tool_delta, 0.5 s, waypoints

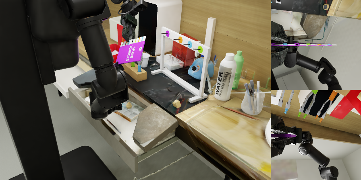R -97 587 1240, 8 -57 81, -72 -60 -35, 7. L -40 486 1293, 0 50 -87, -71 -61 -35, 14. Camera 737, -1 52 85, 100 1 0

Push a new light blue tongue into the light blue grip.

R500500500500500500493 L501500503500500501492
